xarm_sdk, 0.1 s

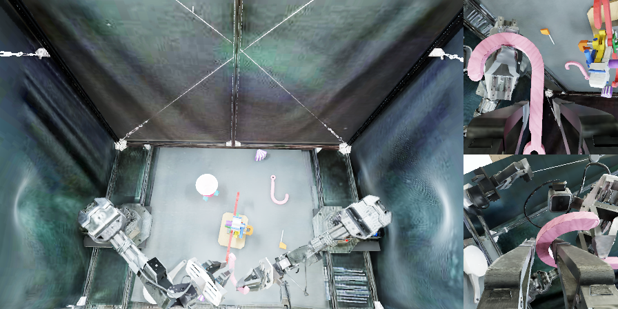R -234 -20 279, -43 88 21, 45 0 89, 14. L -180 15 335, 34 -66 -67, 62 70 -36, 24. Camera -219 16 1240, 44 -1 -90, 1 -100 1
right.set_servo_cartesian([-234.3, -20.3, 278.8, 76.6, -23.2, -148.3])
right.set_gripper_position(200)
left.set_servo_cartesian([-180.2, 15.0, 334.8, -151.6, 40.3, 157.5])
left.set_gripper_position(338)

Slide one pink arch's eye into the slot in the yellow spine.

right.set_servo_cartesian([-236.5, -21.4, 278.4, 76.9, -23.3, -148.3])
right.set_gripper_position(0)
left.set_servo_cartesian([-192.6, 37.1, 354.8, -151.4, 40.4, 157.0])
left.set_gripper_position(375)
